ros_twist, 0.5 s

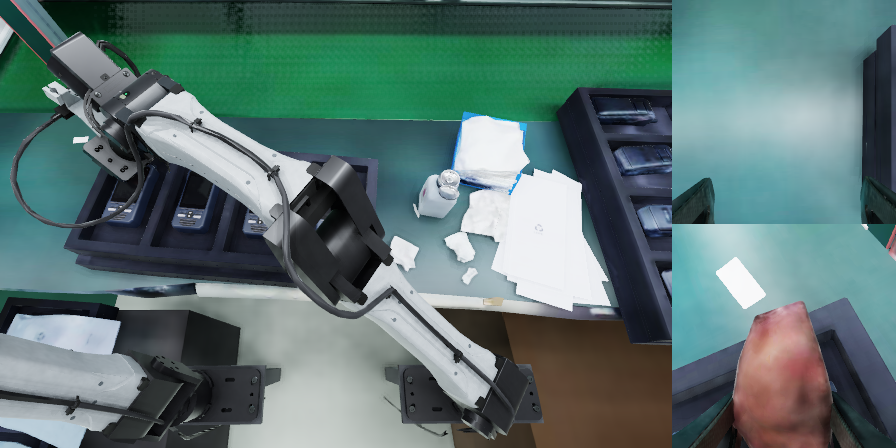R 358 350 108, 20 67 -71, 89 -44 -16, 43. L 285 526 200, 49 -3 -87, -5 -100 0, 73. Camera 47 -3 546, 40 -1 -92, 0 -100 1

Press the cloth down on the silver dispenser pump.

right_twist: {linear: {x: -0.002, y: -0.007, z: -0.068}, angular: {x: -0.08, y: 0.05, z: 0.02}}
right_gripper: {position: 0.000}
left_twist: {linear: {x: 0.000, y: 0.000, z: 0.000}, angular: {x: 0.00, y: 0.00, z: 0.00}}
left_gripper: {position: 0.072}
